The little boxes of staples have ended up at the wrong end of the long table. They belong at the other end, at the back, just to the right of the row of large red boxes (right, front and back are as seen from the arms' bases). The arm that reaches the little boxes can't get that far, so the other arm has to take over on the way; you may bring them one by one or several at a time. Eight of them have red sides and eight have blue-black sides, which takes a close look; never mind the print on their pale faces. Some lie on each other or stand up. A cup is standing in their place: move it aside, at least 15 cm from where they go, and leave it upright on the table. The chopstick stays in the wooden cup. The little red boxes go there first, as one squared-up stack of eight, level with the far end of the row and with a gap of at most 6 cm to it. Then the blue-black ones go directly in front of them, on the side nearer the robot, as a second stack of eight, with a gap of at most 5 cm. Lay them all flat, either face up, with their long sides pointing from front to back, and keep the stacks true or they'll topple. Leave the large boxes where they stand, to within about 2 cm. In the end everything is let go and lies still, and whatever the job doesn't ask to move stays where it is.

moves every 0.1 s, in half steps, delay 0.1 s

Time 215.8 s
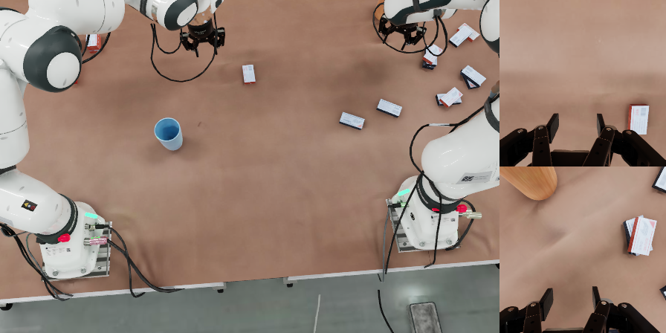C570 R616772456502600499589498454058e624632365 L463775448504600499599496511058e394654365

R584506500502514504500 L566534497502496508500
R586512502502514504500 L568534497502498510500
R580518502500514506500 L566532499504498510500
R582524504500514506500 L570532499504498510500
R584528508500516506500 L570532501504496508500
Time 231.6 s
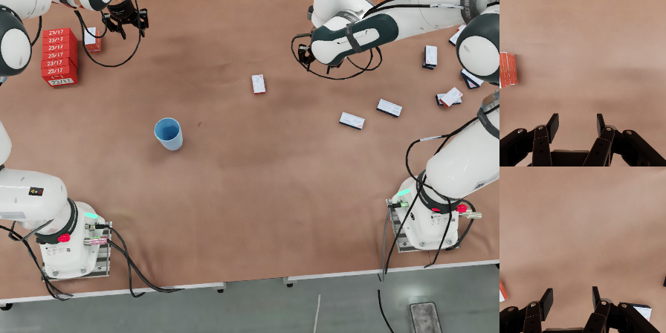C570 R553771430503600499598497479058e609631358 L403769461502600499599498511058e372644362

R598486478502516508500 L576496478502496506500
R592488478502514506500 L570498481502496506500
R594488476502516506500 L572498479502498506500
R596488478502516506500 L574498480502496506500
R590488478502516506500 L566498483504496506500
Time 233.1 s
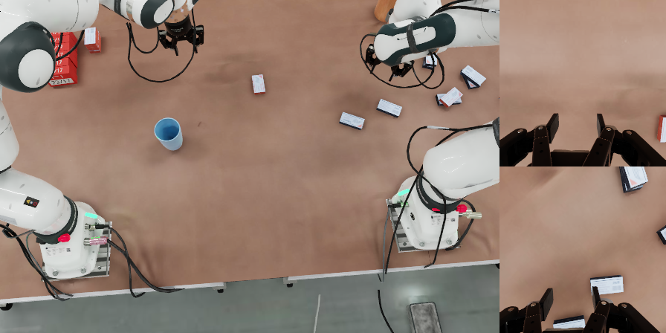C570 R603771425502600498587497451058e623625343 L447768445503600498599497511058e386645359

R592498480506516506500 L582528504502496508500
R586498482506514504500 L576528506502496508500
R590502480506514504500 L578530504502498508500
R594504480504516504500 L582532504502498508500
R588506482504514502500 L576532504504496508500
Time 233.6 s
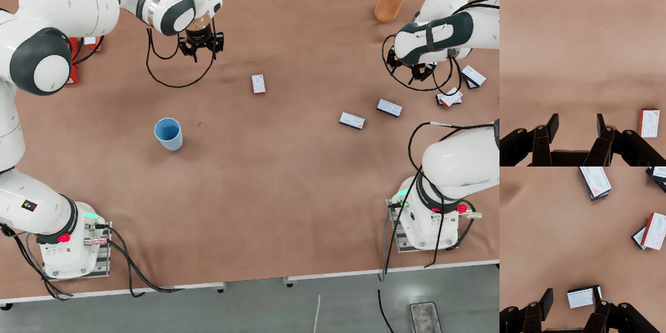C570 R619772423501600498582498442058e626624341 L462772441504600498599496511058e393649360

R592510482506514502500 L578536504504496510500
R592514484506514502500 L580538502504496510500
R588516484506512500500 L574536504502496510500
R592524484504512500500 L578538504504496508500
R594530484502514500500 L580540504504496508500
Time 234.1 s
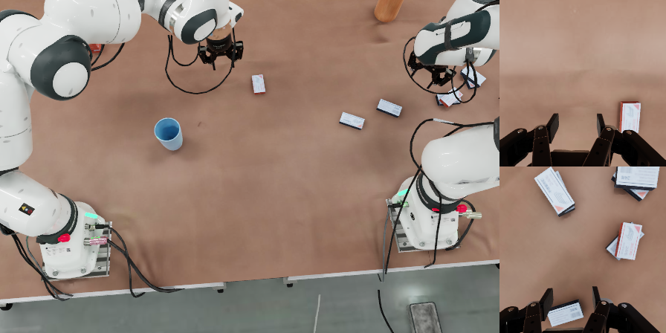C570 R634774422500600499575499434058e629624341 L477777436504600498599497511058e400655362

R588534486502512500500 L574540506504498508500
R590538486502512500500 L578542504504498510500
R590538488502512500500 L576542504504496510500
R584534490502514500500 L574540506504496510500
R562524495502510500500 L552532513506496508500
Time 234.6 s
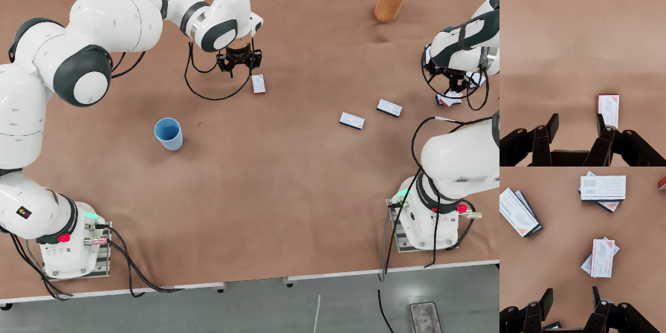C570 R650780419500600499569499427058e632625346 L491782432503600497599497511058e407662363

R552522499502508500500 L542530517506496508500
R544520503502508502500 L534528519506496508500
R544520503502508502500 L530526517506496510500
R544520503502508502500 L528526515506496510500
R540518503502506502500 L526524515506496510500
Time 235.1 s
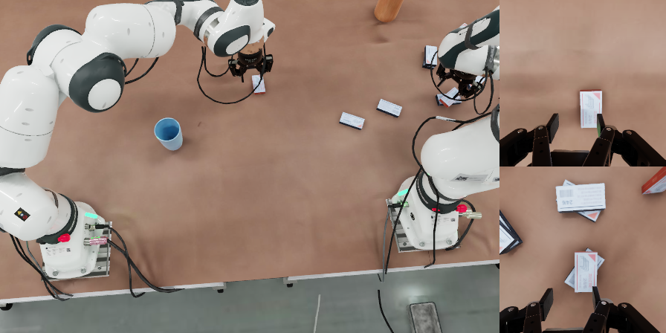C570 R658783418501600499565499424058e633627350 L499785430504600497599497511058e412668364

R534516503502506502500 L522522518506496510500
R530512503 L516520520506496510500
R524514504 L510524520508496508500
R522518504 L506526520508496508500
R520520504 L504528520508496508500
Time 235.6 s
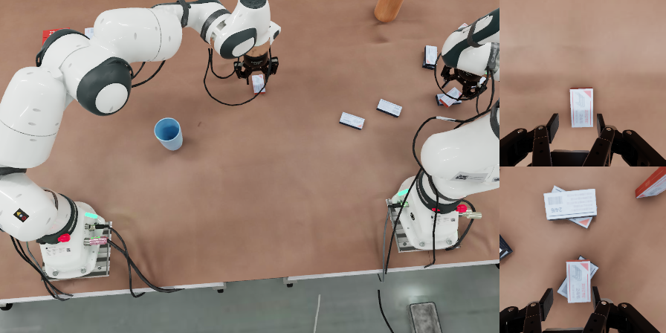C570 R662785418500600498563498422058e634628354 L503787429503600496599497511058e414672364

R516516504 L504524522508496508500
R514512504 L506520524508496508500
R512506504 L506516524508496508500
R512504504 L504514522508496508500
R510502504 L502514522508496508500
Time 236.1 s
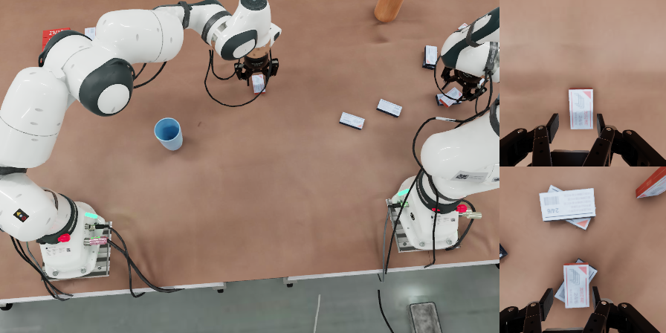C570 R663787418501600498563498422058e635628356 L503789429503600496599497511058e415673364

R510502504 L500514520508496508500
R508502504 L502512518506496508500
R504502502 L504506514504498504500
L504500512
L500496508
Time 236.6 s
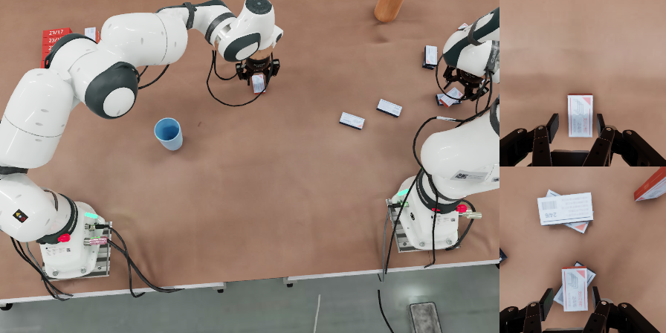C570 R664787418500600499563500422058e635629357 L504791431500600499599500512058e416676364

L496496504
L496496500
L496498496
L498498496
L498498496
L498498496
L498498496
L498498496
L498498496
L498498496
L498498496
L498498496
L498498496
L498498496
L498498496
R502510498 L500508492
R504518494 L502518490500498500500
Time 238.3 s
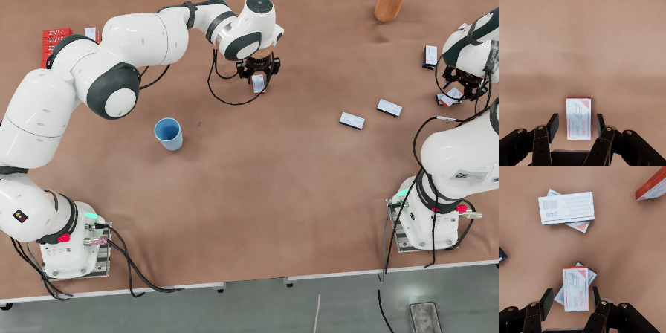C570 R664787418500600500563500422058e635629357 L504791432500600500599500512058e417677364

R504524494500498500500 L504524492
R504528494 L504526496
R502524496 L508520502
R500518498 L510516504
R498512500 L512514508
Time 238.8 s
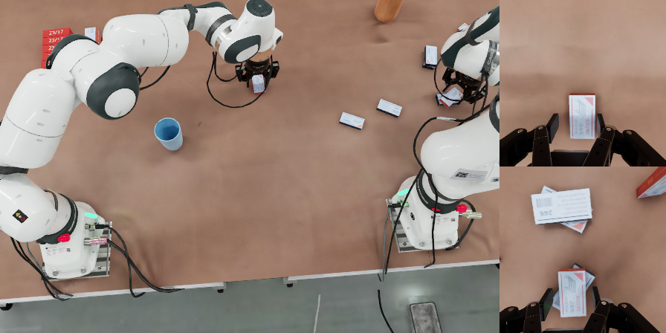C570 R665791417500600500563500422058e635630360 L503793430499600498599502512058e417677364

R498506502 L512512508
R500504502 L512512508
L512512508
L510512506
L508512504
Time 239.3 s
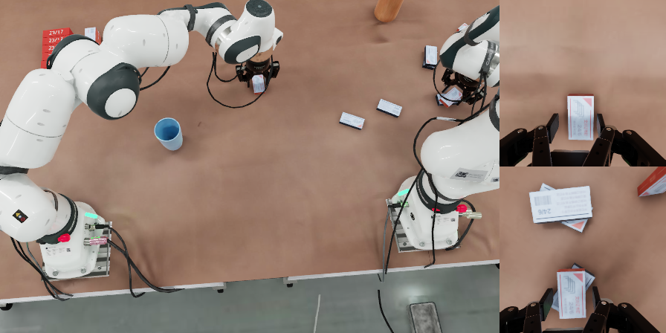C570 R665791417500600500563500422058e636630361 L503793431500600499599500513058e417677364

L506506504
L504502504
L502498506
R500500500500500500460 L502496506502500502460
R500498500500500500460 L502496506500500502460
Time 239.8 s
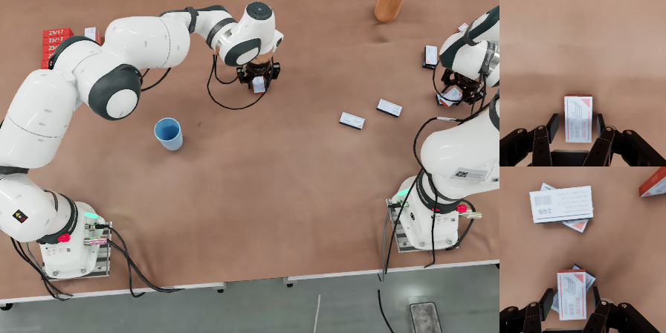C570 R665792417500600499563500422057e636630362 L504795430500600499599500513058e417678365

R494476500500500500460 L496476506500500500460
R490456500500500500462 L490456506500500502460
R456426499500492500468 L454430513498500502466
R424398496500484500468 L420404518498500502466
R402394494502482500468 L398400518496502502466
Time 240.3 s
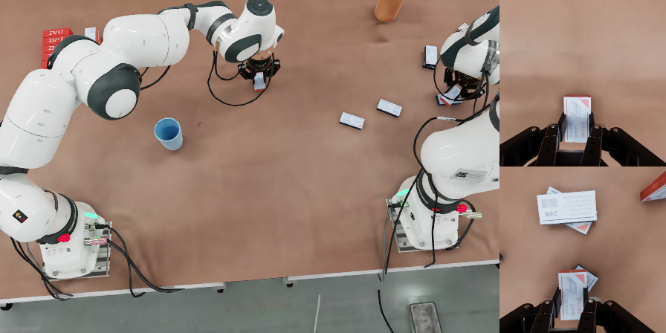C570 R664789419500600499565499424032e635629358 L504790433501600501599499514035e416676364

R396402486502482500490 L386408510496504502490
R399418474502484500490 L386422498494506502490
R401438470500484500490 L390438488492506502490
R401450470500484500490 L392450486492506500490
R411460472500486498490 L404460484492506500490
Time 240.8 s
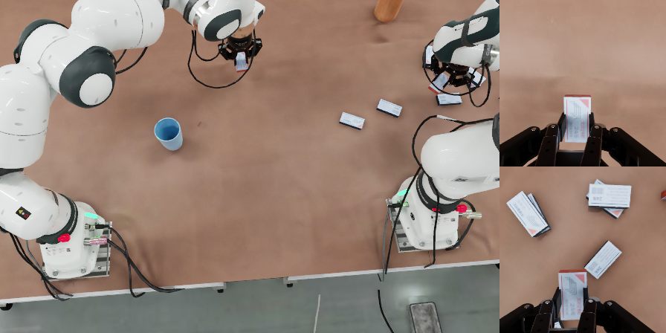C570 R647775421499600500574501433032e631625342 L488775442499600503599500515035e407663364

R409468474500486498490 L402468486492506498490
R407472476500486498490 L402472488492506496490
R413476476498488498490 L408476488492506494490
R409480476498488498490 L406480490492504494490
R405482476500486498490 L406484490492504494490
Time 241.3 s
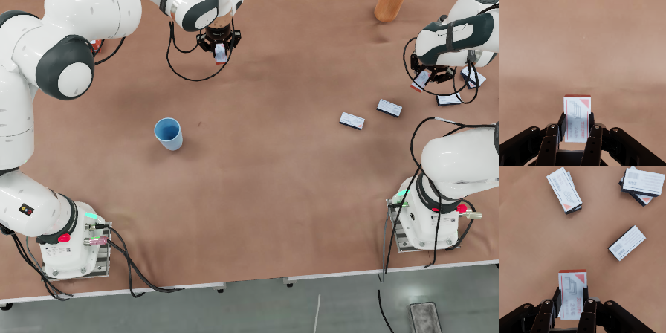C570 R630771421499600500581501442032e629624336 L471771446497600503599503515035e399655363

R412484478500488498490 L412486488494504492490
R408486478500488500490 L412488490494504492490
R406486478500490500490 L408490490494504492490
R414486480500490500490 L412490490494504492490
R410486484500490500490 L410490492494504492490
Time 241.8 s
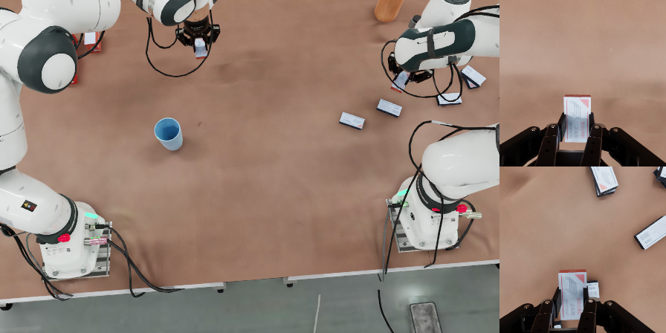C570 R614771420500600500588500452032e626624336 L455770450497600502599503515035e392651362

R408486488500488500490 L408490492494504492490
R414486492500490500490 L416492492494504492490
R410488494498490500490 L414492492496504492490
R408492494498490500490 L412492492496504492490
R414498494496490498490 L418492490496504492490
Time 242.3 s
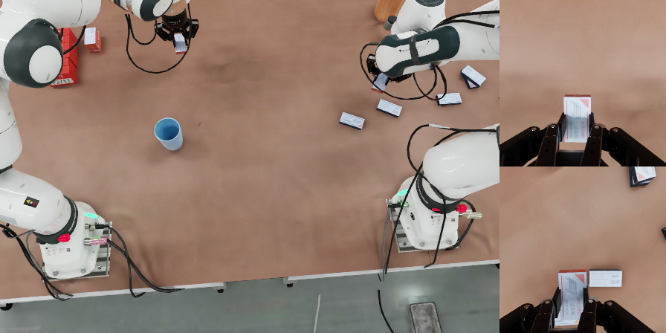C570 R598769419499600502592501461032e624624336 L438770455497600502599503515035e386648362

R410504494496490498490 L416490492496504492490
R408506494496490498490 L414490494496504492490
R414508496496490498490 L420490492496504492490
R410510496496490498490 L418490494496504492490
R408512498496488498490 L416492494496504492490
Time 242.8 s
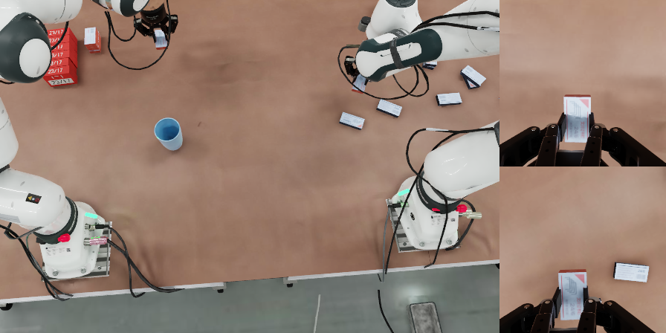C570 R581770419499600502596501471032e620625340 L422770459496600501599504514035e381646363

R414514498496490498490 L424492492496504492490
R412518498496490498490 L422492494496504490490
R412520500498488496490 L420492496496504490490
R418520500498490496490 L424492494498504490490
R416524502500488496490 L422492496498504492490
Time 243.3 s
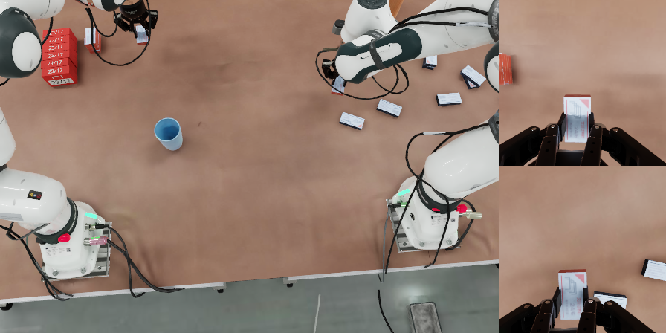C570 R565772418498600500598502480032e615627347 L406770464496600501599504514035e376646363

R416528504502486494490 L420492496498504492490
R424528506502486494490 L428492493498504490490
R420530508502486494490 L426492498498504490490
R416532508502486496490 L424492500498504490490
R422530508504488496490 L430492501498504490490
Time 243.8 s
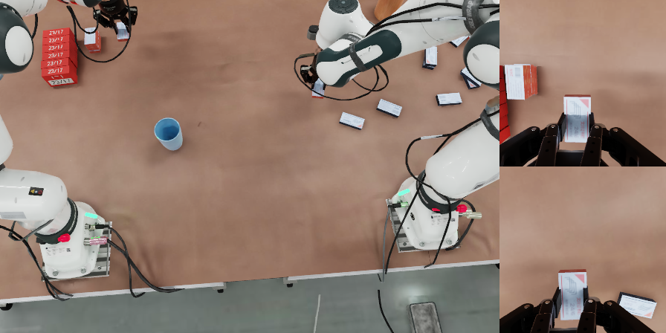C570 R551776418498600499599502490032e610630355 L391770467496600500599504514035e371646364

R418532508504488496490 L428494505498502490490
R416534508504486496490 L426494510498502490490
R420532508504486494490 L432496511498504490490
R416532508504486494490 L430504515498504490490
R414534508504486494490 L428514517498504490490
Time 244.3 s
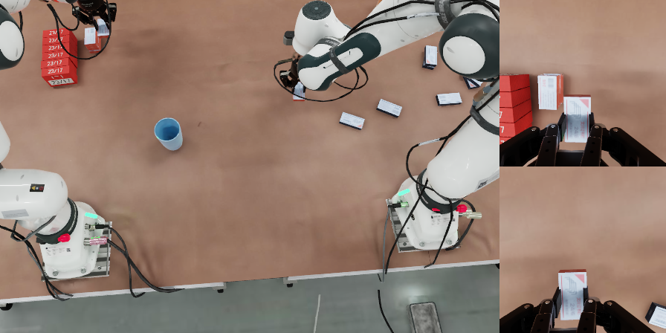C570 R536782418498600498600502500032e602635363 L374769470496600501599504514035e366646365

R422530508504486494490 L436520517498504490490
R430530507504488494490 L446526515496504490490
R442528507504490492490 L460528515498504490490
R452526507504492492490 L472528513498504490490
R460522507504492492490 L480524510498504490490
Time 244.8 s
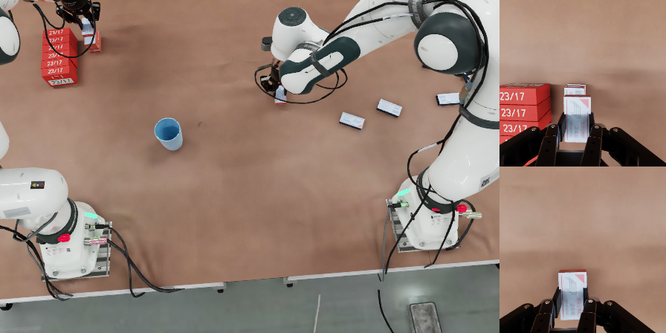C570 R520788418496600498599504510032e594643370 L359772474495600500599504514035e362649368

R476514506504496492490 L490516506498504490490
R488510506504498492490 L498518504500504490490
R498508504506500492490 L504520502500502490490
R502506504506500490490 L506522500500502490490
R502506502506500492490 L506524500500502490490
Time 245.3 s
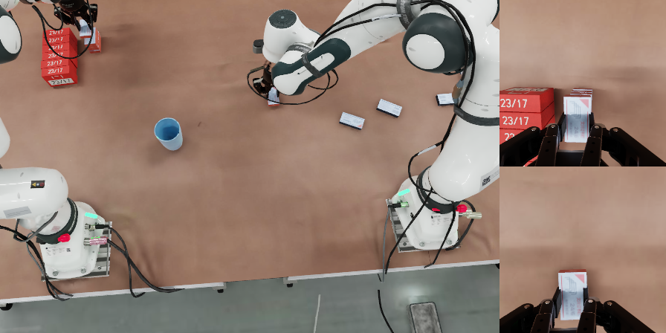C570 R515791419496600497599504512032e591646373 L356776475495600500599505514035e360652370

R502506504506500492490 L504524500500502490490
R502508504506500492490 L504522500500502490490
R502506506506500492490 L504518500500502490490
R502504506506500492490 L504512500500502490490
R502502506508500492490 L506508500500504490490
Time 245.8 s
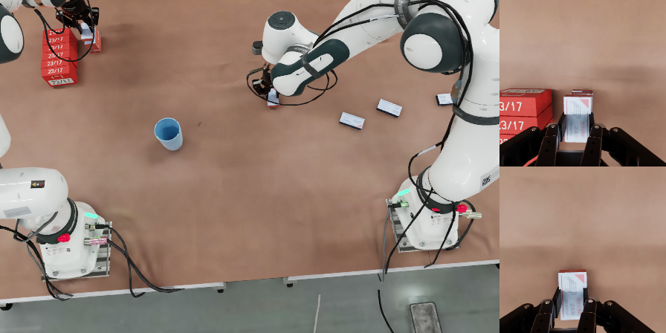C570 R515793418497600497599504513032e590647374 L356779475496600500599505514035e360653371

R504500504508500492490 L506504500500504490490
R504500504508500492490 L506502500500504490490
R506500504506502492490 L506502500500502490490
R504498504506502494490 L506502500500502490490
R504498504504502496490 L504504498500502492490
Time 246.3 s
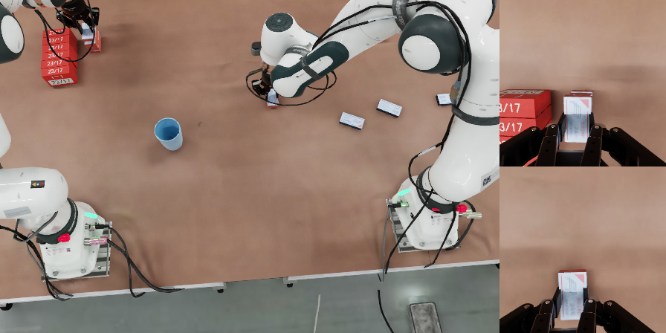C570 R515793419498600499599502513032e590648374 L356780475497600500599503513035e360654371

R504498502 L502502498500502494490
R504498500
R504498500 L504500500
L506500500
L506500500
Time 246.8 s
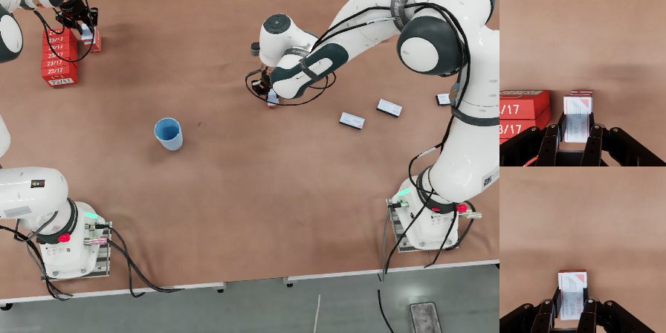C570 R515793419500600500599500512032e589648373 L356780475500600499599500513035e359654372

L504500500
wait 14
R502504498 L500502498
R502508498 L502506496
R502508498 L502506496
R502508498 L502504496
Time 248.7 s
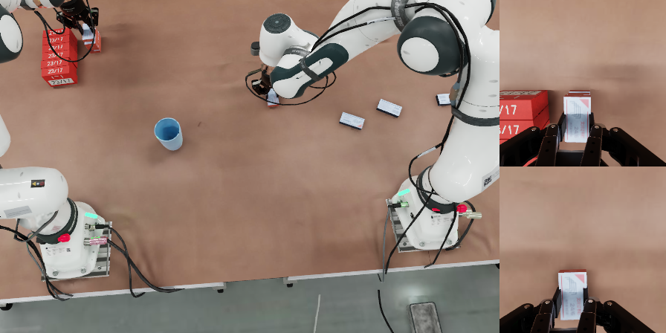C570 R515793419500600500599500512032e589648373 L357780475500600500599500512035e359654372

R502508498498500500526 L500502496500500500524
R502508498498500500526 L500500496500500500524
R504480500500500500526 L502472494500500500524
R506454500500500500516 L504446494500500500518
R526432499496502500500 L512436490500500500505
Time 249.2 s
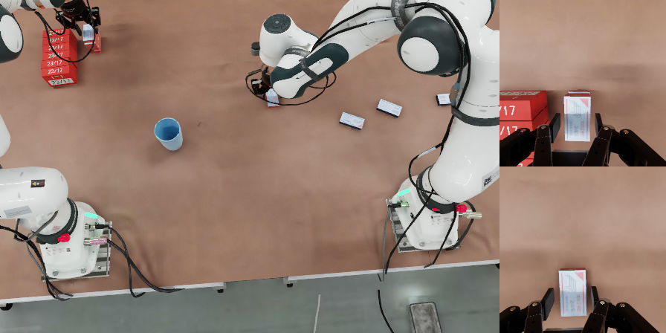C570 R515793419500600500599500512057e590647373 L357780475500600500599500512056e359654371

R546418497492506502500 L520436484
R564414495490508504500 L526444477
R554436491490506504500 L520462476
R562444487490506506500 L531476467
R564450483488506506500 L545482461
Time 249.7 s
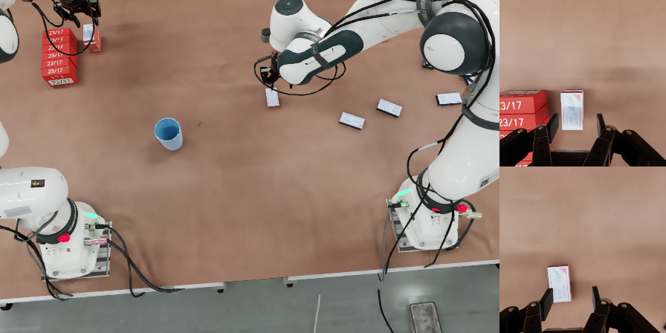C570 R523781421501600498600500507058e597640368 L360772476501600502599499511058e360650368

R574448482486508508500 L559484457496496502500
R562454487488506506500 L553482461
R568458489490506508500 L555482461
R572464487490508508500 L555482459
R582466486488508508500 L559484457
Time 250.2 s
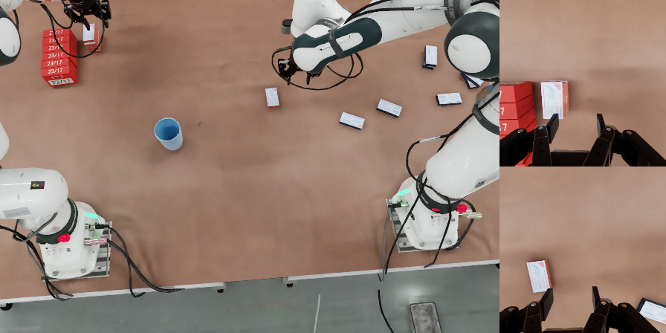C570 R536774421499600492600501501058e605634363 L370771472501600500599498511058e363648366

R568472489490506508500 L549486463
R570474493490506508500 L551488463
R574478492490508508500 L553488463
R582482492488510510500 L559488461
R570484495490508510500 L547488465
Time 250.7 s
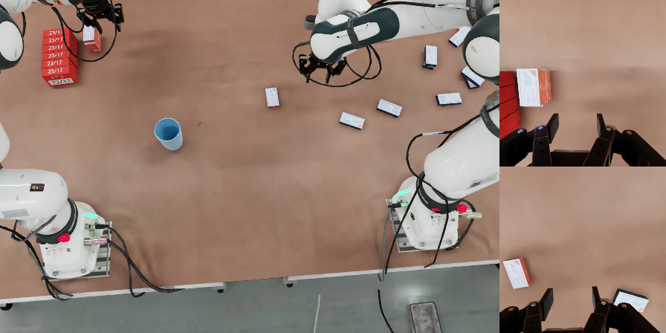C570 R550771420497599487600503496058e610630358 L380770468502600500599498511058e366646364

R572484497492508510500 L549488465
R574484498492508510500 L549488465
R580486498490510510500 L555490463
R566486499492508510500 L545490467
R568486499492508510500 L547490467
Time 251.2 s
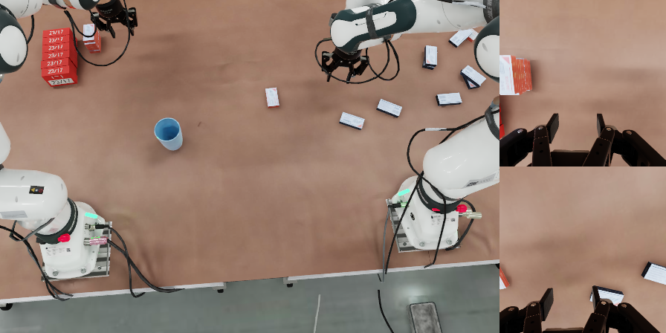C570 R568771420494598481599504488058e615628354 L393770464502600499599498512058e370644362

R570486499492508510500 L549488467500498506500
R578486498490510510500 L553488465502498506500
R564486501492508512500 L543488469502498506500
R566486503492508512500 L543488467502498506500
R568486503492510512500 L545488467502498506500
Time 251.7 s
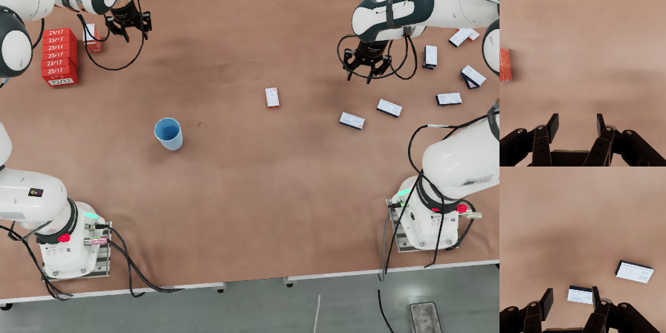C570 R584771421492596475598504482058e619627353 L405770460503600499599497512058e373644361

R574486502492510512500 L551488465502498506500
R560486503494508512500 L541490469502500508500
R562486503494508512500 L543490469502500508500
R564486503494510512500 L543490469502500508500
R574486504494510512500 L547490469502498508500
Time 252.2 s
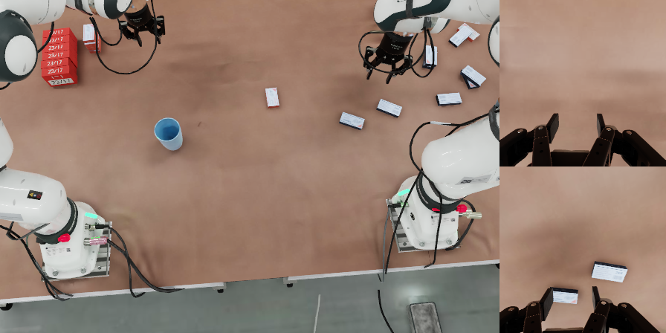C570 R599771421488595470597504476058e622627353 L416770455503600498599497512058e376643360

R562486507494508512500 L537490473502498508500
R566486509494508512500 L539490473504500508500
R568486513494508512500 L541490471504500508500
R578486516494510512500 L547492471504500508500
R564488521496508510500 L538492475504500510500
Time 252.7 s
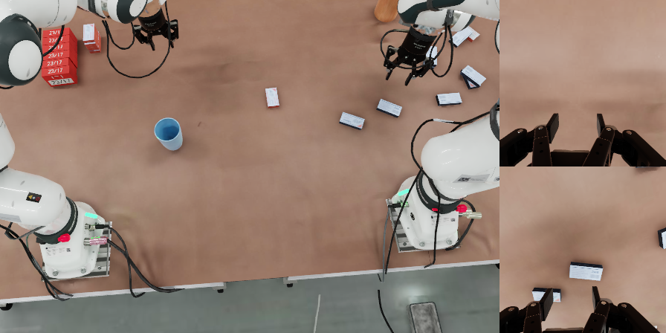C570 R614770419483593466595506468058e626627354 L427770451504600498599496512058e380643359

R570492523494506510500 L538492475504500510500
R575494524492506508500 L542492477504500510500
R587498524490506508500 L547494475504500508500
R577502526492504506500 L538494481504500508500
R581506526492504508500 L542494483504500508500
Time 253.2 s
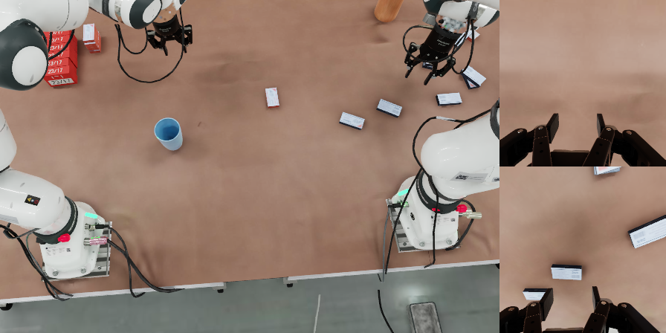C570 R628768419477590463592507461058e630628355 L438769446504600498599497512058e383643358

R585506526492506508500 L544496485504498508500
R593506526490506508500 L552496485504498508500
R581504526492504506500 L544496491504500510500
R583506528492504506500 L548498493504500510500
R587506528492504506500 L552502493504500508500
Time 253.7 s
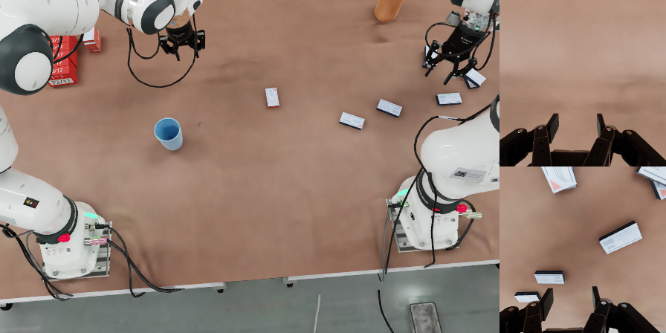C570 R641768419473588460589507455058e634630360 L447769441504600498599496512058e386643356

R595504526490506508500 L558506491502500508500
R583506526492504506500 L548508495502500508500
R587506526492504506500 L554510493502500510500
R591508526492504506500 L560512491502498510500
R589506526492504508500 L562512489502498510500
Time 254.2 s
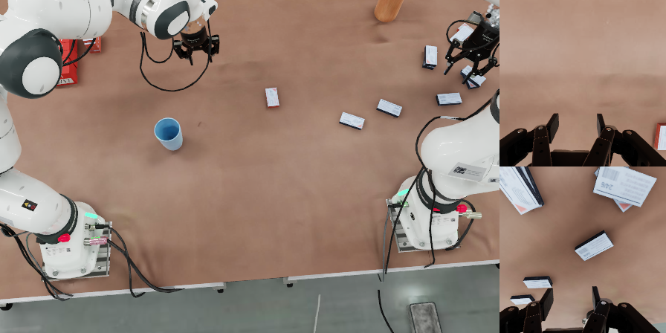C570 R657768420469585457585505448058e639633367 L459770437504600498599496512058e390645357

R597506526492504508500 L570514487502500510500
R603508526492506508500 L572518487502500510500
R599508526492504506500 L568518489504500510500
R601510526492504506500 L570522491504500510500
R603512526492504506500 L570524491504500510500
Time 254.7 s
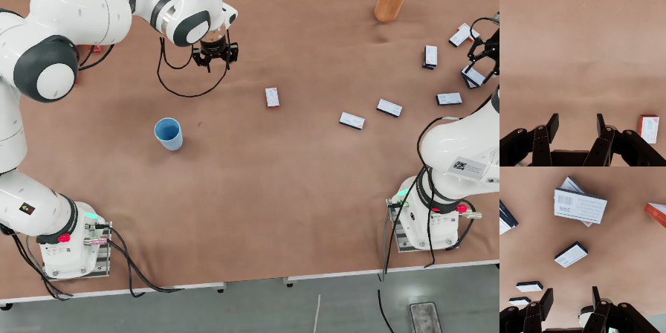C570 R672767421464582455582505443058e645638373 L472772432504600498599496512058e396648358

R597512526492504508500 L566524493504500510500
R601516526492504508500 L568528491504498508500
R605520528492506508500 L570530491504498508500
R599522528492504506500 L566528493504498510500
R599530528492504506500 L570530493504500510500
